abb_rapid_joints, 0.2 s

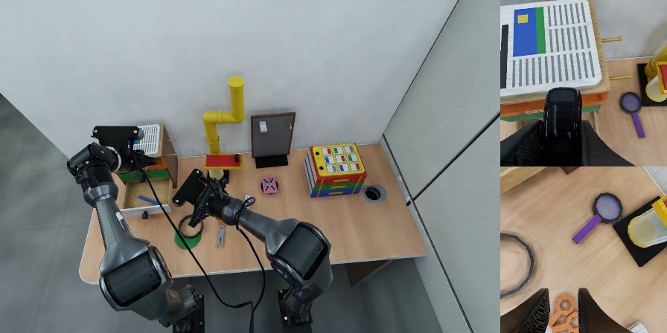R joints 44 91 -59 -18 38 5, 287 90 123, 44 20 -88, 75 -62 24, 23. L joints 25 85 -82 -19 62 36, 363 267 264, 58 -5 -81, -9 -100 0, 29. Camera -118 -34 916, 55 -2 -83, -7 -100 -2
T_ROB_R: MoveAbsJ [43.5,90.9,-59.4,-17.6,38.3,4.8], vmax, fine, tool0;
T_ROB_R: g_MoveTo 22.9;
T_ROB_L: MoveAbsJ [25.4,84.8,-81.8,-19.2,62.2,36.1], vmax, fine, tool0;
T_ROB_L: g_MoveTo 29.2;

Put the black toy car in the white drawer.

T_ROB_R: MoveAbsJ [43.8,90.1,-59.2,-17.5,37.7,5.0], vmax, fine, tool0;
T_ROB_R: g_MoveTo 23.1;
T_ROB_L: MoveAbsJ [27.1,81.9,-72.6,-21.4,59.4,42.6], vmax, fine, tool0;
T_ROB_L: g_MoveTo 23.0;
